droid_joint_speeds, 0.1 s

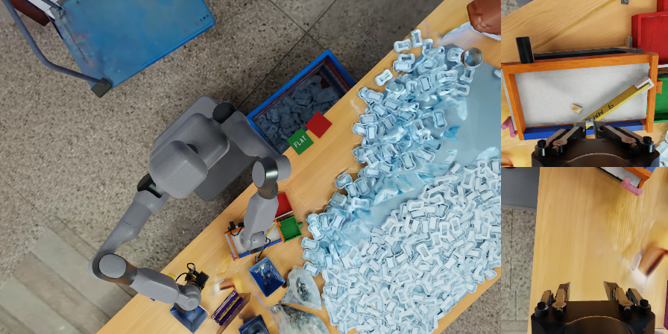R joints -85 -39 37 102 34 -6 -65, 405 -400 149, 0 -3 -100, 99 14 -1, 48. L joints 107 92 -75 -93 -1 -31 32, 484 -81 142, 24 -9 -97, 41 91 2, 10. Camera 153 167 2011, 3 -2 -100, 69 72 1

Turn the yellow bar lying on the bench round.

[0.39, 0.43, -0.62, -0.26, -0.42, 0.47, -0.02, 0.45, 0.95, -0.03, -0.82, 0.30, 0.23, 0.33, 1.08, 1.00]
